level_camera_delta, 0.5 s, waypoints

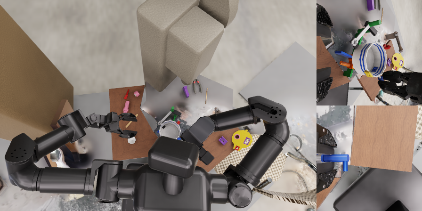R 158 1177 163, 1 100 -1, -72 0 -69, 13. L -108 1120 266, 82 57 3, 4 0 -100, 54. Camera 1302, 1 95 32, 100 -1 0

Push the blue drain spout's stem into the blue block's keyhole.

R493498506500500500487 L500500500500500500501
